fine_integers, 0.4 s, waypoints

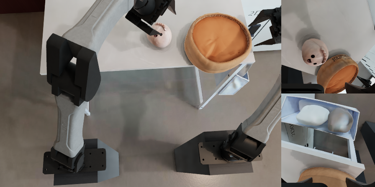R 402 -398 51, 13 32 -94, -97 -17 -19, 74. L 405 -69 149, 24 -40 -88, 65 -61 45, 74. Camera -35 38 789, 31 -1 -95, -6 -100 0
40153,-39849,5124,-21750,17703,1489,7379,40476,-6879,14871,24576,10166,913,7400

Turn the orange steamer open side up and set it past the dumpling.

40602,-40125,5132,-22073,17533,1193,7376,41700,-12858,10247,22021,17403,-1081,7400
